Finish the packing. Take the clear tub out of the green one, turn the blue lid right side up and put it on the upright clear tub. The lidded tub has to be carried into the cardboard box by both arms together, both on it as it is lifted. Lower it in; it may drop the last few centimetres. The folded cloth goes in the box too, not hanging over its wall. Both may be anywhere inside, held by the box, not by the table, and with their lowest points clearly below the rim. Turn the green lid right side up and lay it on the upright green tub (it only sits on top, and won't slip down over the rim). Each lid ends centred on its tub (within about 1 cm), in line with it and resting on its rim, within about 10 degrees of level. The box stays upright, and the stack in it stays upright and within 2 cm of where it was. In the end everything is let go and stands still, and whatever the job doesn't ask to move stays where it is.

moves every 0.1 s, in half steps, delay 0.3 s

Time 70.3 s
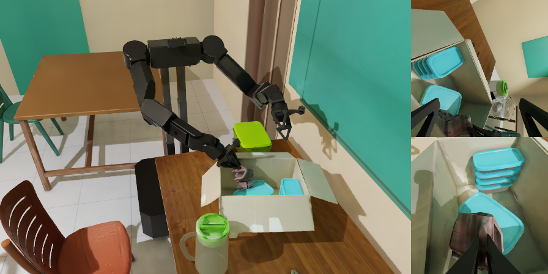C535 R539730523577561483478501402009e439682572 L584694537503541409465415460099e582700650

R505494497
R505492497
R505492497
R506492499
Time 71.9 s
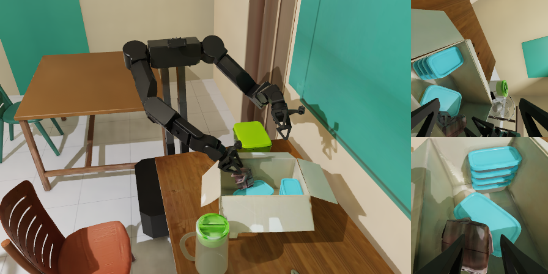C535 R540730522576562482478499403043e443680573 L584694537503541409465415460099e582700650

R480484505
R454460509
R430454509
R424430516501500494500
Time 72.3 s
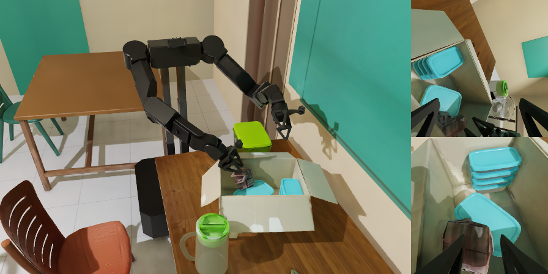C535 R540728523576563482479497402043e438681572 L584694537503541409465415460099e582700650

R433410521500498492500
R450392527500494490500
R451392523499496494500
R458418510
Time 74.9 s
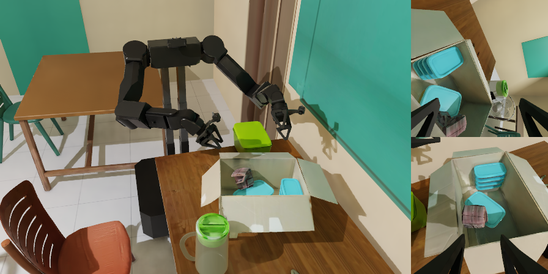C535 R517701527577562482478499402043e410682568 L584694537503541409465415460099e582700650

hold
hold
hold
hold
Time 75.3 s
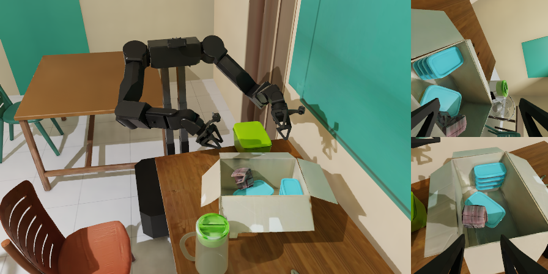C535 R517701527577562482478499402043e410682568 L584694537503541409465415460099e582700650

done
